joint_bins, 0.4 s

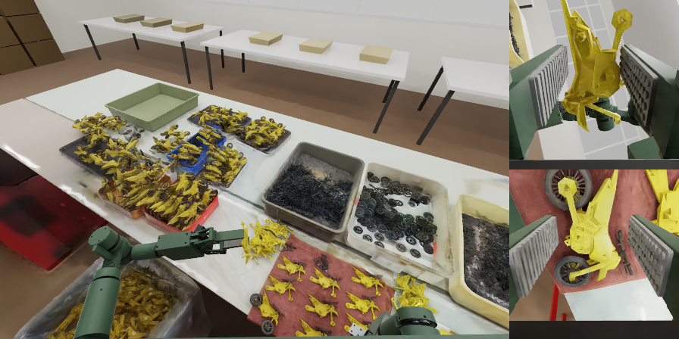R joints 106 -65 19 126 25 -107 -147, 212 -295 47, -1 -2 -100, 72 -70 1, 56. L joints -96 -118 75 -89 -76 103 8, 414 25 318, 0 -97 25, -15 25 96, 40. Torso joints 246. Base. Camera 112 1 834, 74 -2 -67, -1 -100 1

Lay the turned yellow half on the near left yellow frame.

155 116 189 132 202 118 131 175 128 128 128 128 128 128 128 107 128 128 128 128
